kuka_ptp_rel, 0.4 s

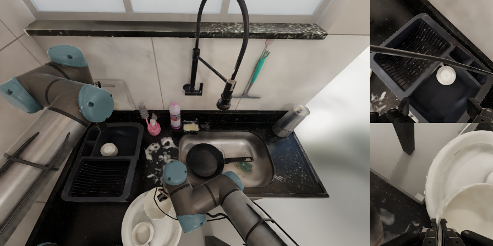R joints 116 -94 126 -121 -82 -9, 286 21 115, -8 12 -99, -56 81 15, 7. L joints 72 -85 78 -75 -81 -333, 518 325 364, -7 20 -98, 71 70 9, 86. Camera 190 -42 866, 57 -1 -82, 0 -100 1

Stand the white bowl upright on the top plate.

R: PTP_REL {A1 -0.11, A2 -0.11, A3 0.24, A4 -0.15, A5 0.18, A6 -0.28}
R: GRIP(0.1)
L: GRIP(86.4)
